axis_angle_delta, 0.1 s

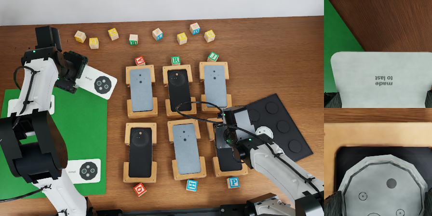R 263 -194 43, 44 2 -90, 4 -100 0, 53. L 459 282 114, 34 -15 -93, 83 -42 37, 73. Camera 17 32 916, 36 -2 -93, -4 -100 0

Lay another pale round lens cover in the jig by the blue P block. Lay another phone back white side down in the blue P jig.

right position: -0.3 -0.1 -0.5; rotation: -0.30 0.95 -0.03 1.4; gripper: 6.5
left position: 0.6 -4.8 3.2; rotation: -0.02 -0.56 -0.83 24.7; gripper: 6.2
